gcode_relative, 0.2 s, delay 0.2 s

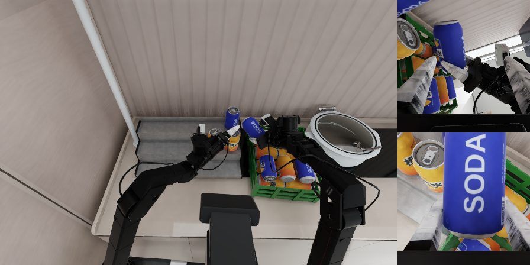R 486 -179 242, 70 40 -59, 55 -83 10, 66. L 437 -57 305, 73 -69 2, -25 -24 94, 87. Camera -46 46 843, 66 4 -75, 6 -100 -1

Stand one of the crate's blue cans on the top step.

T1 G91 G1 X-7.3 Y10.8 Z8.6 A-1.0 B-2.4 C3.4 S25.6
T2 G91 G1 X0.0 Y0.0 Z0.0 A0.0 B0.0 C0.0 S85.9
